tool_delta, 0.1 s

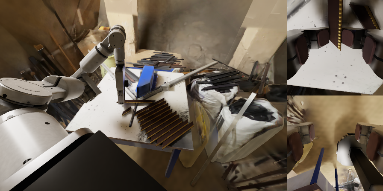R 579 499 -66, -2 100 -4, -60 -4 -80, 101. L -149 606 624, -7 100 0, 2 0 -100, 22. Base. Head 39 41. Camera 725, 0 66 75, 100 0 0

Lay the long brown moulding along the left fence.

L480481502502500519499 B500500500
